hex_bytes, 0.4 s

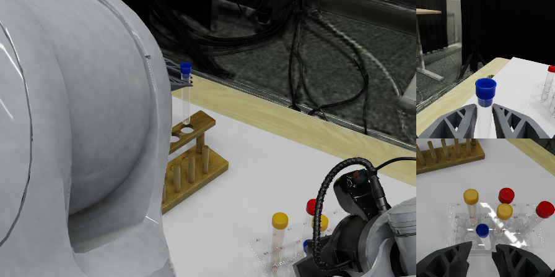R 142 605 453, -21 76 62, 93 -4 36, 25. L -37 573 727, 97 25 -3, -1 -5 -100, 12. Camera 752, 0 69 73, 100 0 0

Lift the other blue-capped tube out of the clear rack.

80C7E995F7467F676FACF6727D885E800800800FFF
